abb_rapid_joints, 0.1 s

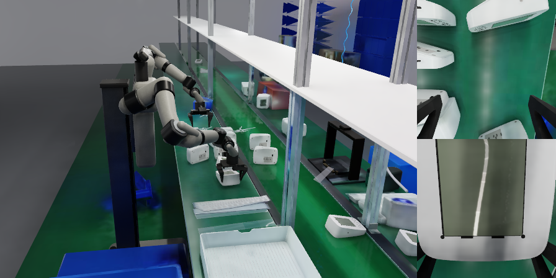R joints -26 61 -50 -123 -27 40 -70, 385 -184 38, -1 6 -100, 99 10 -1, 89. L joints -79 87 -93 -127 14 23 -51, 287 241 172, 1 -20 -98, -100 -4 0, 90. Camera 73 -1745 820, 12 93 -34, 99 -13 0
T_ROB_R: MoveAbsJ [-26.4,60.5,-49.8,-123.4,-26.5,39.7,-69.9], vmax, fine, tool0;
T_ROB_R: g_MoveTo 89.1;
T_ROB_L: MoveAbsJ [-79.2,86.8,-92.9,-127.2,13.7,23.4,-50.8], vmax, fine, tool0;
T_ROB_L: g_MoveTo 89.8;

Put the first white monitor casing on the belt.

T_ROB_R: MoveAbsJ [-26.7,60.6,-49.7,-123.7,-26.4,40.4,-70.1], vmax, fine, tool0;
T_ROB_R: g_MoveTo 78.6;
T_ROB_L: g_MoveTo 90.0;
